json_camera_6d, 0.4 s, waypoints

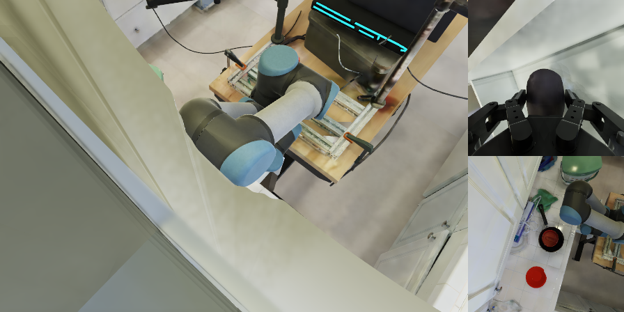R 15 -6 1275, -34 -7 94, 38 90 20, 61. Camera 1027, 0 -42 -91
{"arm": {"position": [0.015, -0.006, 1.275], "rotation": [0.859, -0.429, 0.281, 0.384, 0.901, 0.202], "gripper": 0.061}}

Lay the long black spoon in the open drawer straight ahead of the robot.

{"arm": {"position": [0.018, -0.003, 1.290], "rotation": [0.858, -0.434, 0.276, 0.388, 0.898, 0.207], "gripper": 0.050}}
